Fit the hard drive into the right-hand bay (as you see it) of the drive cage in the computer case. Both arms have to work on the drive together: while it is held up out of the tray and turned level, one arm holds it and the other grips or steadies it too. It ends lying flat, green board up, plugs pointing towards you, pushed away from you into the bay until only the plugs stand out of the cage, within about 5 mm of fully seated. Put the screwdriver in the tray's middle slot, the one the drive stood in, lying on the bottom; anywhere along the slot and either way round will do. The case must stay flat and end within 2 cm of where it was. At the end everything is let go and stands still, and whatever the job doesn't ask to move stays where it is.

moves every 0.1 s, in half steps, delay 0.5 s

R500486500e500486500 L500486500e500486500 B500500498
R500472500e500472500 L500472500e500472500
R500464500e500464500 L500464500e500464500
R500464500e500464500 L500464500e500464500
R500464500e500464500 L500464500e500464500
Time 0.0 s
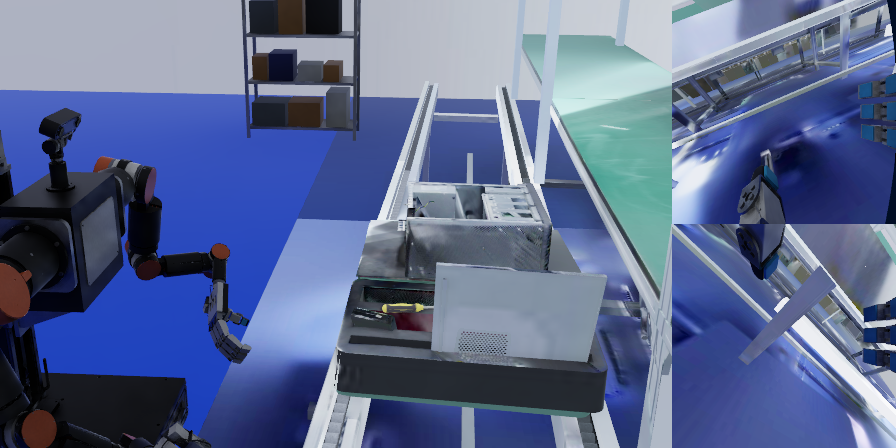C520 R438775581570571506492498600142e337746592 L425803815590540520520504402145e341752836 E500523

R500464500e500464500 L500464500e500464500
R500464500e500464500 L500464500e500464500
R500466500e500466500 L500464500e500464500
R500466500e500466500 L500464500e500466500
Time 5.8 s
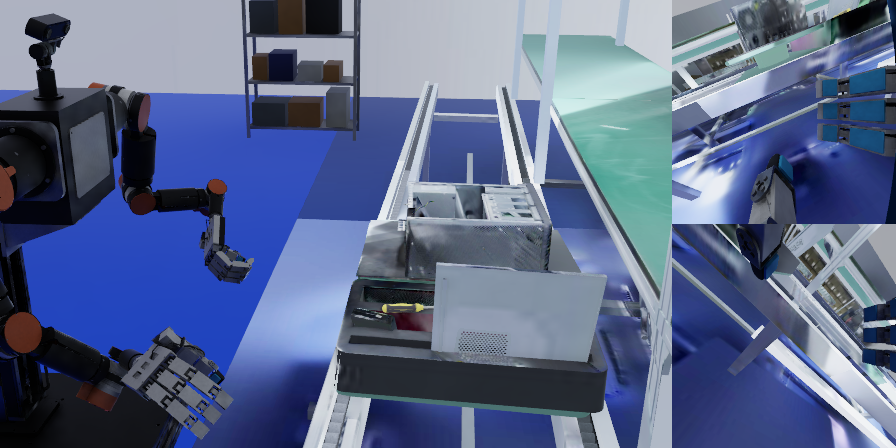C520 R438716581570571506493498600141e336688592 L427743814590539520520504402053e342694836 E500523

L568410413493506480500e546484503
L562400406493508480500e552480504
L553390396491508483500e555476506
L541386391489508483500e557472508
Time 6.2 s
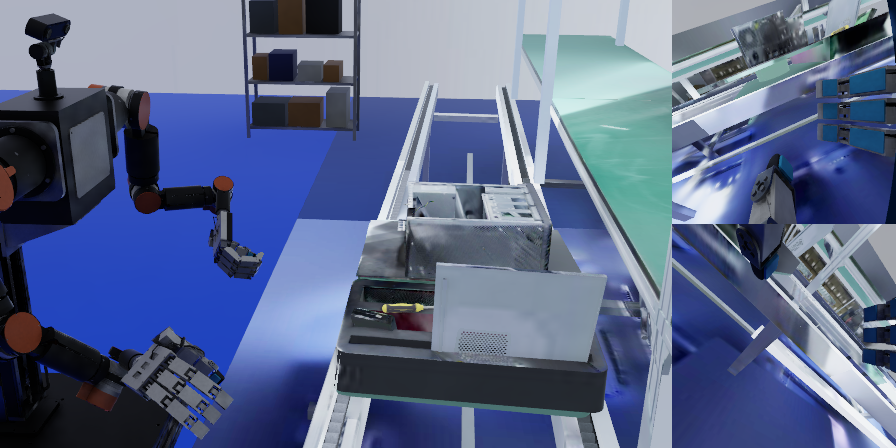C520 R438716581570571506493498600141e336688592 L439733803593531517518500402053e348693836 E500523

L526382390489510483500e557468510
L510384389487510485500e557462512
L492388390487512489500e557458514
L475398397489514493500e557454516
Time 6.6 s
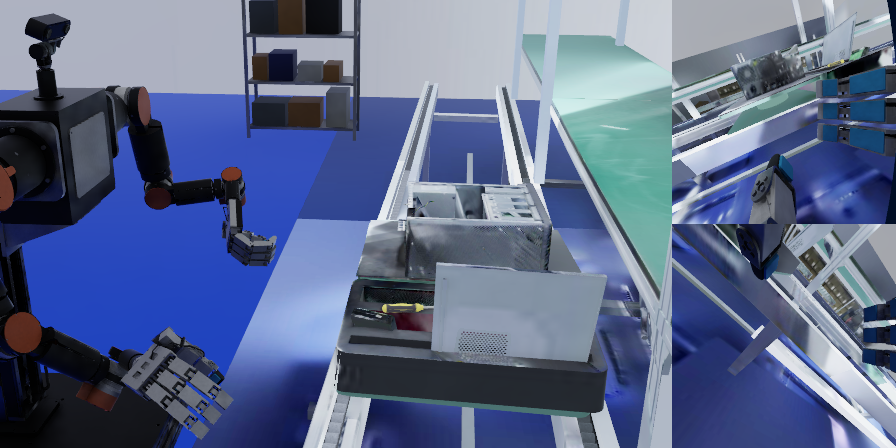C520 R438716581570571506493498600141e336688592 L452712783597519512514492401054e359688837 E500523

L463406406490512495500e553452518
L450420415490512499500e552448520
L441436424492514501500e548446523
L436452438494512504500e546444521
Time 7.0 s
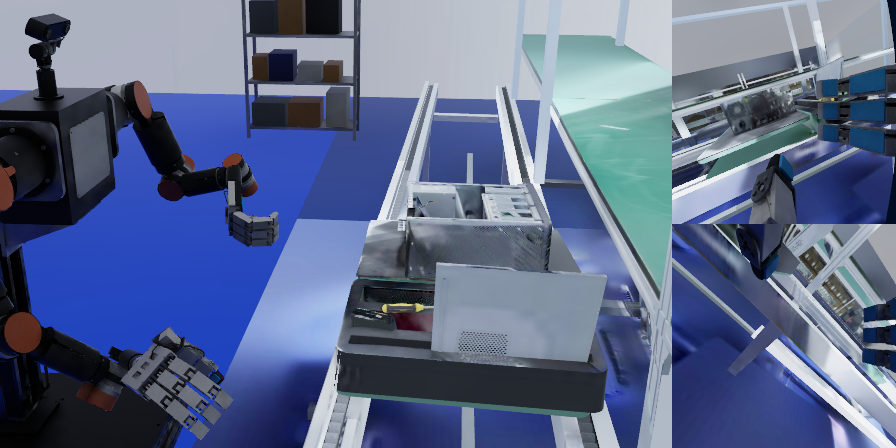C520 R438716581570571506493498600141e336688592 L454685756599510502504480402054e372679840 E500523

L432466451497510508500e542442523
L433480465501510510500e538440523
L436492476503508510500e534440522
L443500486503504512500e528444522
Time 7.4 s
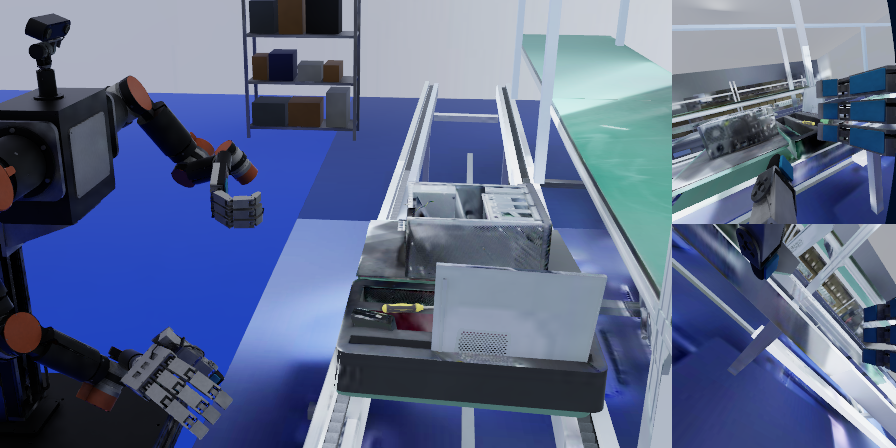C520 R438716581570571506493498600141e336688592 L443669738599511493496472404054e383668844 E500523

L448508496505502514500e523446520
L454512503505502512500e519448521
L461514509505500510500e515452519
L469516514507498512500e511456517
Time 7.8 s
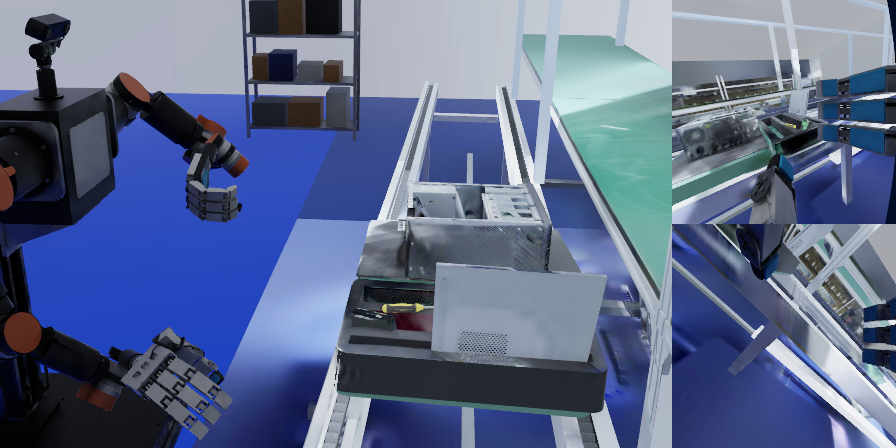C520 R438716581570571506493498600141e336688592 L429666731597519487493471404054e391657849 E500523

L475516514505498510500e509464513
L483512511504498506500e507472512
L489510511504500506500e505478508
L494504506e502486506
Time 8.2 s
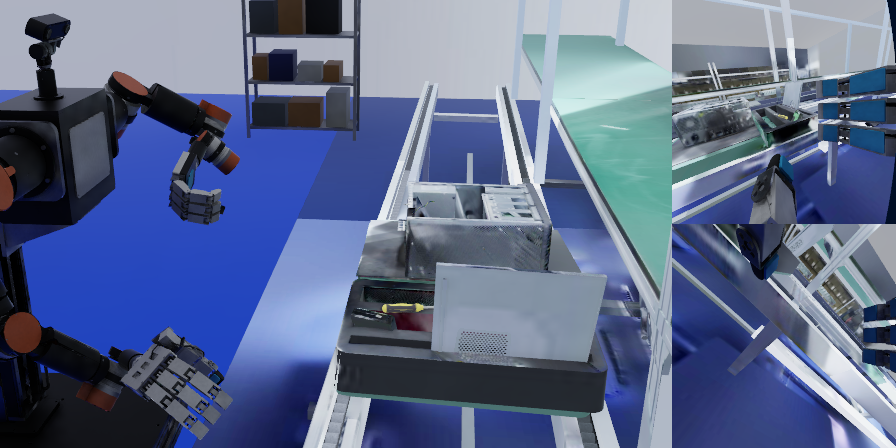C520 R438716581570571506493498600141e336688592 L420668732595528488495473404054e394647852 E500523

L498502502e500494502
hold
hold
hold
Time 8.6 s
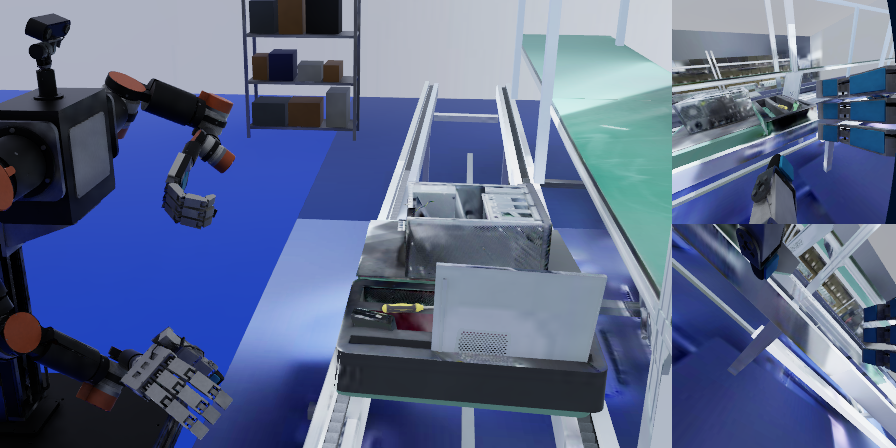C520 R438716581570571506493498600141e336688592 L416671734593534489498476403054e396641855 E500523

hold
R504502504e502498502
R515506511502498506500e508498503
R530508524507496514500e514496503
R541510535511494517500e524492506
R552512553511488519500e531490508
R561510570512484523500e537486511
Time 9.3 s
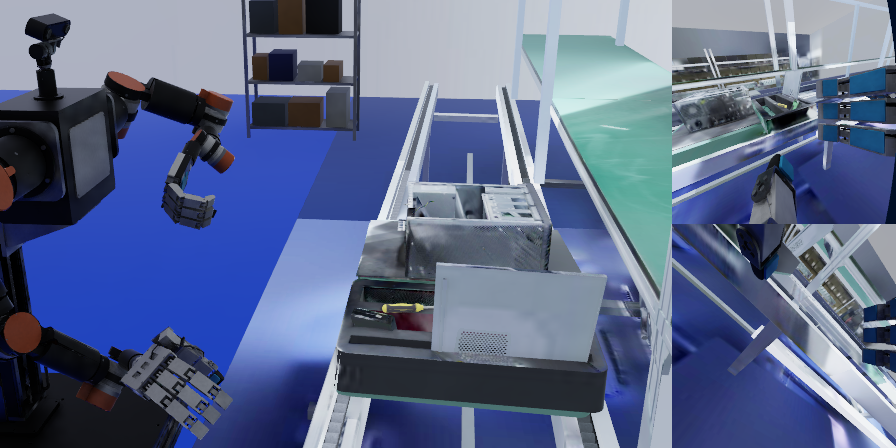C520 R438716581570571506493498600141e337688592 L415671734593535490498477403054e396640855 E500523

R566504588512478527500e543482513
R568496607510470529500e547480513
R563486626508464528500e549476515
R558472642506458526500e551472516
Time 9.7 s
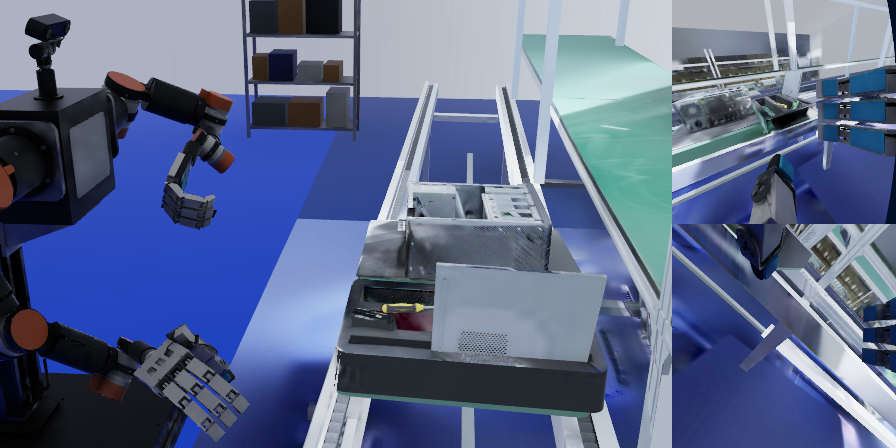C520 R448720591557581516487489599141e343686594 L416671734593535490498477403054e396640855 E500523

R549458653502452524500e553468518
R538444662499448520500e551466518
R522432667495444514500e551462518
R508422668491438509500e547460517
